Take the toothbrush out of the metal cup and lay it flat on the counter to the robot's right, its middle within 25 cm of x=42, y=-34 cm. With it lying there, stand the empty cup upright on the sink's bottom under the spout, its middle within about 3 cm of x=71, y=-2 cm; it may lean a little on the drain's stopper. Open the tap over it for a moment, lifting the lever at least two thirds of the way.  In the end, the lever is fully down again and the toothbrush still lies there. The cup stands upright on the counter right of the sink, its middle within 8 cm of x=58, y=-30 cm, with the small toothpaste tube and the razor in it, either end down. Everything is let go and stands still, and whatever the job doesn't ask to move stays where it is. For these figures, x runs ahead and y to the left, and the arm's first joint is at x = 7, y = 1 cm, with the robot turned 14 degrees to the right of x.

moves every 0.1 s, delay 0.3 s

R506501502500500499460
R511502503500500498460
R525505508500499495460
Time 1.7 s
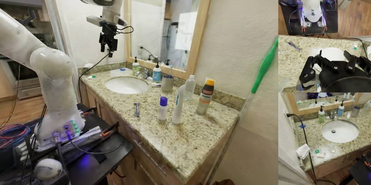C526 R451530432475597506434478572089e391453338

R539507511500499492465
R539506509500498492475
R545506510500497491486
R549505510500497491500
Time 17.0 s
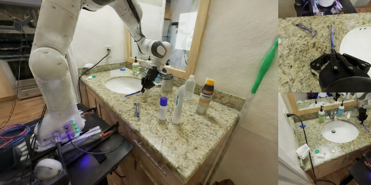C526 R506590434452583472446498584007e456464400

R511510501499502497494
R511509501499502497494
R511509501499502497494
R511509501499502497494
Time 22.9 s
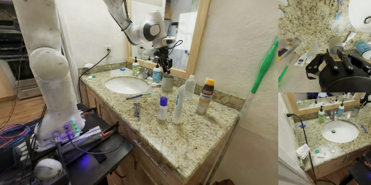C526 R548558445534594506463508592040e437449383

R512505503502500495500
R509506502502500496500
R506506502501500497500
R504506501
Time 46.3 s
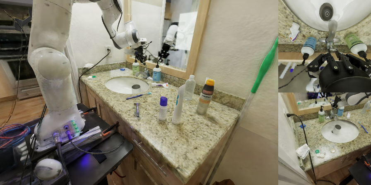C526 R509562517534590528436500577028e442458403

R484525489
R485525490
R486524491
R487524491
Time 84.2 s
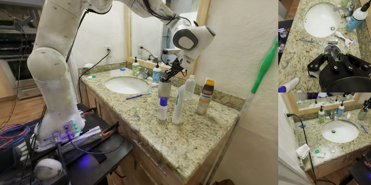C526 R542568437458582540575505566027e462465392

R506469493
R505463494499497498518
R503459497498495497518
R496467507495490494514
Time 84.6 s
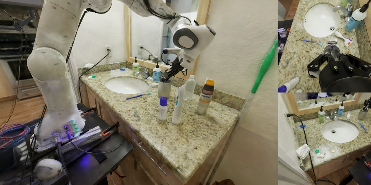C526 R543566437460582541575504566027e461464391

R490476514492486490505
R483486525490483487500
R481494533489481483500
R479501535489480481500
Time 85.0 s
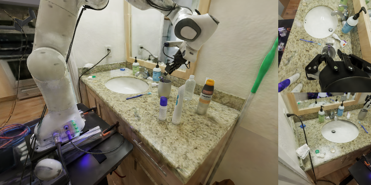C526 R544556438463584540572499570044e458461390

R478504533489479481500
R479511527489479481500
R481516523489479480500
R484523520490479480500
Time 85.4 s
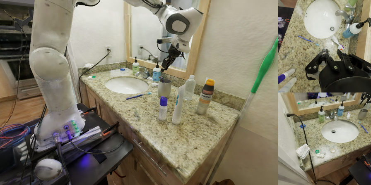C526 R540555451472592527557494582044e451458393

R485527518490479480500
R485530517490479480500
R486530517490479480500
R490520510492485486500
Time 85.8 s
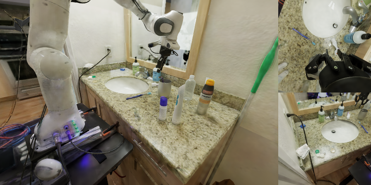C526 R534563462489598513536492593044e445456396

R491517510493486487500
R495514508494487488500
R496514509494488487500
R497510506495491491500
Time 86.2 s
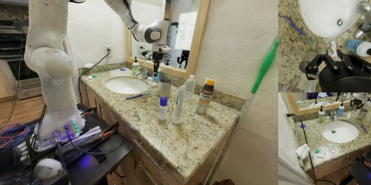C526 R531571467500600507521493597044e442456399

R497509506495493492500
R500508505495494492500
R501508505495495492500
R501508506495495492500
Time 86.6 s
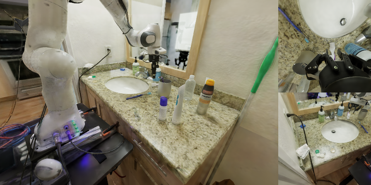C526 R529575470509600505510495599044e440456400

R501508506495496493500
R502506504496497494500
R503506503496497494500
R504506503496497494500
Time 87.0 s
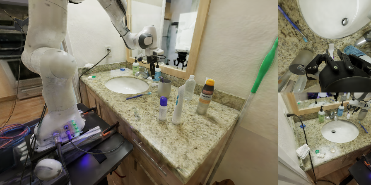C526 R527577472514599503504496600044e440456401

R504505502496498494500
R505503501497499495500
R505501500497500496500
R506500499497501497500
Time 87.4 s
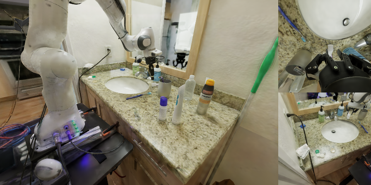C526 R526579473517598502500498600044e439457402

R507499498497501497500
R507499498497501497500
R506499498497501497500
R506499499497501497500
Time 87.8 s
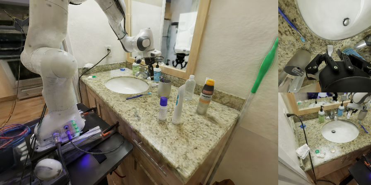C526 R526579473518598502500498600044e439457403

R506499499497501497500
R506499499497501497500
R506499499497501497500
R506499499497500497500
R505499500498500498500
R504500500
R504500500
R504500500
R504499501
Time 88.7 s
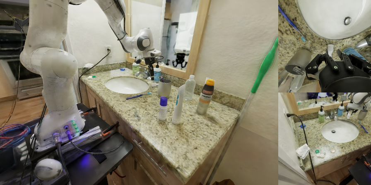C526 R527579473519598501500499600044e439457403

R504499501
R503499501
R503499501
R503499501
R503499501
R503499501
R503500502
R502500502
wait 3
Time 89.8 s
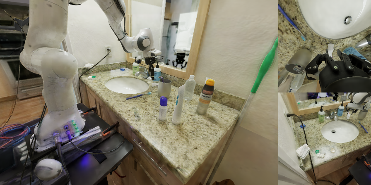C526 R528579473520598501500500600044e439457403

hold
R501503499
R501507499
R502515500
R503522501
R505529502
R506533502
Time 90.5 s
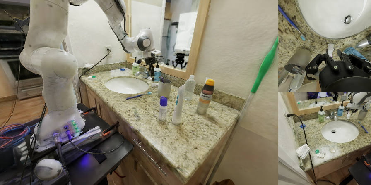C526 R528580473520598500500500600044e440458405

R506531502
R506527502
R506519502
R504513503
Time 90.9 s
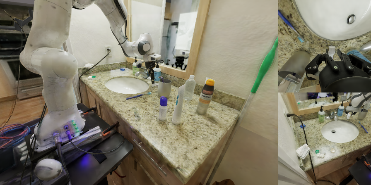C526 R529589473521598498499502600044e442461408

R503507503503502501493
R501503503503502501493
R500501503503502501495
R500501503503501501500
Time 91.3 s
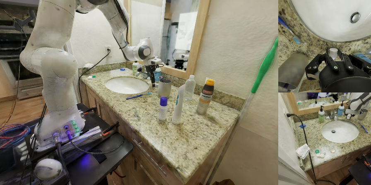C526 R530594472522598498499503600042e443463411

R500501503503501501500
R499501502
R499501502
R499501502
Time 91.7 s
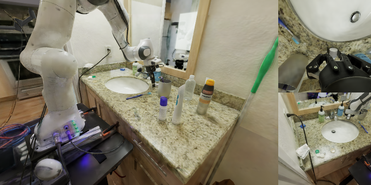C526 R530594473522597498499502600037e443464411

R499501502
R499501502
R499501502502501502463
R499501501502501502463
R499501501502500502467
R498502501501500502477
R498502501501500502478
R498502501501500501478
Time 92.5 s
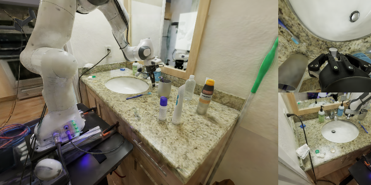C526 R531594473522598499500501600022e443464411

R498502501501500501478
R498502501
R498502501
R498502501
R498502501
R498497501
R497492500
R495478500
R494464500
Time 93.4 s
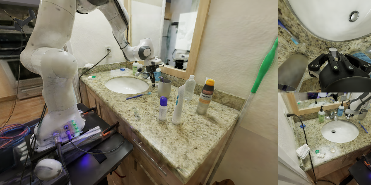C526 R531594473522598499501501600022e443464411

R492452499
R490444497
R489451495
R490461493498498501490
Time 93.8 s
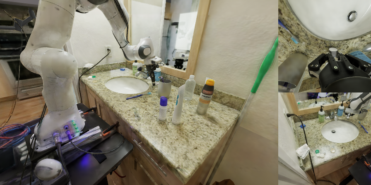C526 R531589475522598501501499600022e442462409

R492475492497498501490
R494486490496498501490
R495492490496498500490
R495494491496498500490
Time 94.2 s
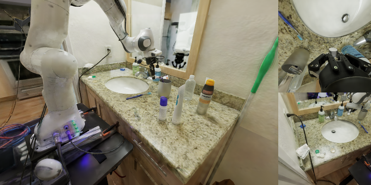C526 R529577476521598503502497600022e440458404

R496494491496498500490
R496494491496498500490
R496494491496498500490
R496494492496498500490
R496494492496498500490
R497493493497498500490
R498493493497498499490
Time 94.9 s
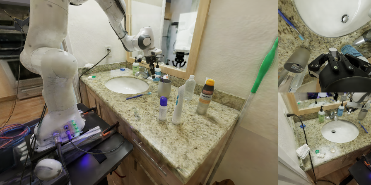C526 R529577475520598502502498600022e439457404

R498493493497498499490
R498493493497498499490
R498493493
R498493493
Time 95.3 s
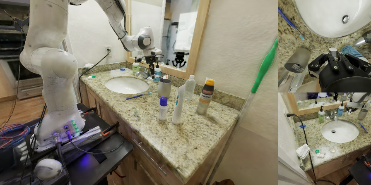C526 R528577475520598501501498600022e439457404

R498494493
R498494494
R498496496
R498498497
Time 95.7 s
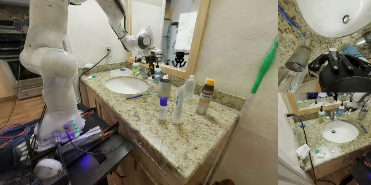C526 R529576474521598500500500600022e439457403

R498500497
R498500497
R498500497
R498500497
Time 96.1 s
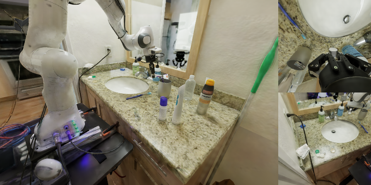C526 R528576474521598500500500600022e438456403

R498500497
R498499498
R499499499
hold
R500496499501501502490
R500493499502502503490
R500483498504504507490
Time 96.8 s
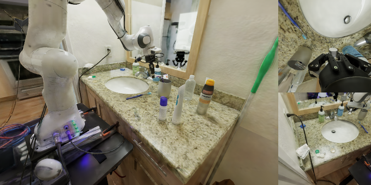C526 R528575473521598499500501600022e438456402

R500474498507507511490
R501463498510509516490
R503455499512510520490
R503450500514511521490
R503449502514511522490
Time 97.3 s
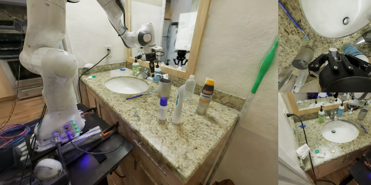C526 R527570471513599501506498600022e438455399

R503450504514511522490
R503452505514511522490
R504452506515511522490
R506453507515511521490
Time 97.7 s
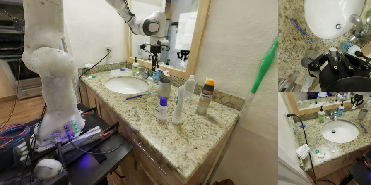C526 R527555468493599511520490598022e439453394

R507453506515512521490
R509454505514512521490
R512461499514512521490
R516469494513513522490
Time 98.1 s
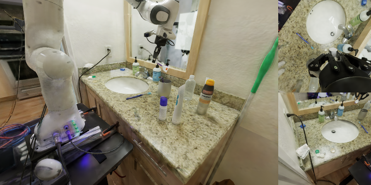C526 R526540466474593525534485593022e442453391

R520481485513514522490
R523490478512515522490
R524498472512515522490
R525502470512514522490
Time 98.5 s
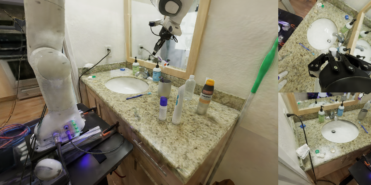C526 R527528460458581541548482586022e446454388

R522503481510511516490
R521506485509510515490
R519508489509509513490
R519509490509508513490
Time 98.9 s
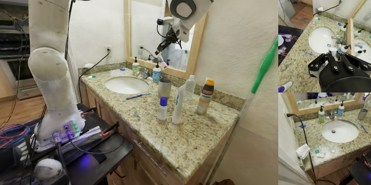C526 R530528449449568552561486578022e452456386

R518508493507507510490
R518509494506506508490
R517509497506506507490
R517509498506505506490
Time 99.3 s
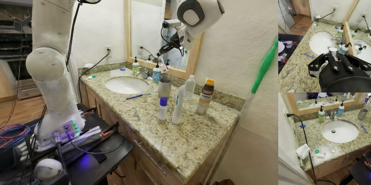C526 R531530444445559560567489573022e456458384

R517509498506505506490
R516509498506505506490
R516507499505504505490
R516507499505504504490
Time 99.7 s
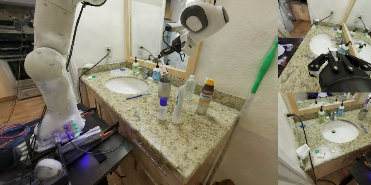C526 R532532442444553563570491570022e459460384

R516508499505504504490
R515507500505504503490
R515506501504504502490
R514504502504503501490
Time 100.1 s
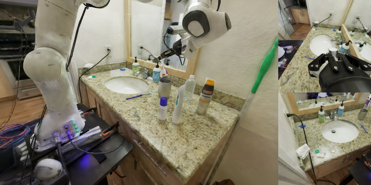C526 R533533440443550565572493569022e461461383

R513503503503503501490
R513502504503503501490
R513502504503503501490
R513502504503503501490
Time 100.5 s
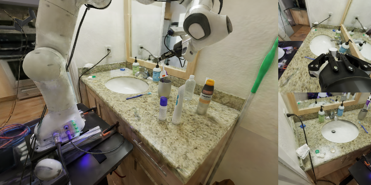C526 R533534439443548566573494568022e462462383

R513502504503503501490
R513502504503502501490
R512503503503502501490
R509503502
R507502502
R505501502
R505500501
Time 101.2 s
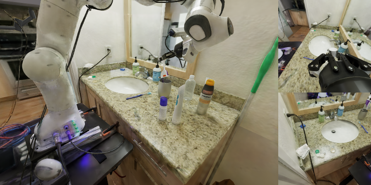C526 R535535440444546568575493566022e463463383

R505500501
R505500501
R504500502
R504500502
R504501502
R503501501
R503500501
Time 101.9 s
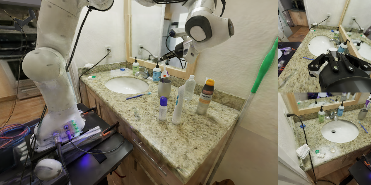C526 R536535440444546569575493566022e464464383

R503500501
R502500501
R502500502
R502500502
R502500502
R503503502
R504505503
R505513503
R506521503
R507533502
R509542501
R510547500
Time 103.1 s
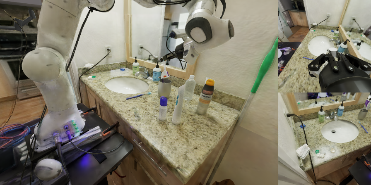C526 R536537440443545569575493566022e465465384

R510548499
R509541500
R508534500500501497490
R507523501500501497490
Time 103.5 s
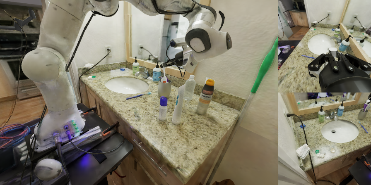C526 R537548440442545568574494567022e469469385

R506515501500501497490
R506509502500501497525
R506505502500501497525
R506504502500501497524
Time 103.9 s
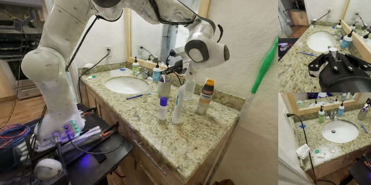C526 R537556439442544568574494567022e472472386

R505504502499501497515
R505505502499501498506
R505505502
R505505502
